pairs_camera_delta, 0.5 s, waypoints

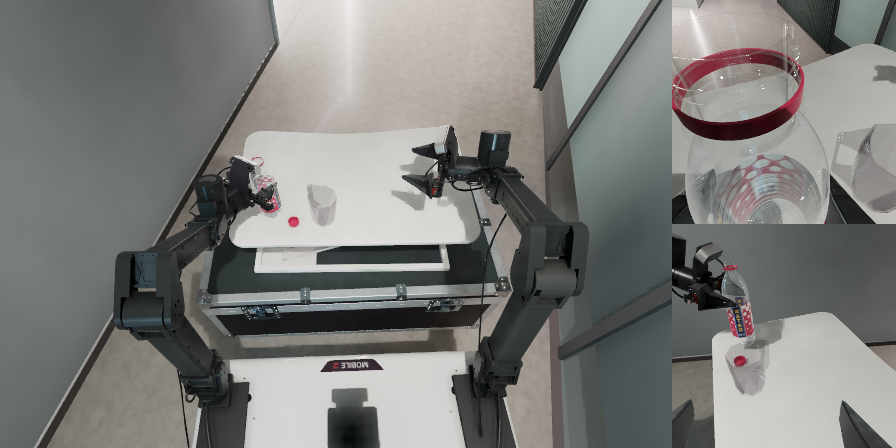R 182 -143 895, -92 -15 36, 34 -77 54, 87. L -190 -112 974, 48 -52 71, 87 40 -30, 63. Camera 904, -3 -55 -83

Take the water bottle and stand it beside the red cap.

R: grip=+1 | L: position x=-3 y=+1 z=+6 rotation rx=-0.3 ry=-0.6 rz=-0.5 grip=-6
